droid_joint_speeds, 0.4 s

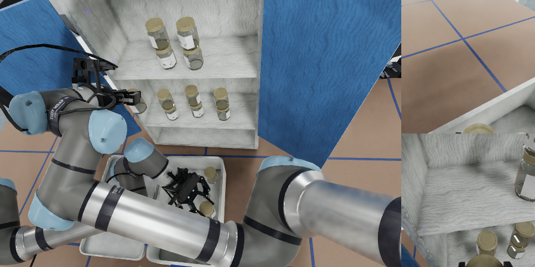R joints 27 -9 78 -111 61 80, 587 146 432, 72 -13 -68, -18 -98 -1, 47. L joints -30 -134 -78 -138 -137 29, 342 -55 129, -32 -56 -77, -87 50 0, 47. Camera 149 -198 923, 51 20 -84, 10 -98 -18

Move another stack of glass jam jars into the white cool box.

[0.00, 0.00, 0.00, 0.00, 0.00, 0.00, 0.92, 0.04, -0.03, 0.22, -0.20, 0.04, -0.01, 0.91]
